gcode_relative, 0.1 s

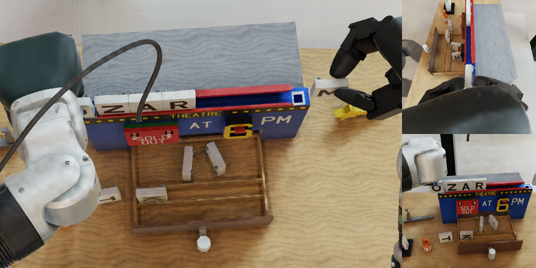R 409 -158 241, -6 73 -68, 100 8 0, 12, tips -25 70 123, -25 90 121, -58 39 54. L 382 132 238, 1 -9 -100, 100 8 0, 9, tips 12 73 122, 10 84 121, 46 35 50. Camera 144 -8 880, 31 0 -95, 2 -100 0

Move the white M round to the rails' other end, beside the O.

T1 G91 G1 X0.0 Y0.0 Z0.0 A0.0 B0.0 C0.0 S0.0
T2 G91 G1 X0.2 Y-1.1 Z-1.7 A0.1 B-0.1 C0.0 S0.0
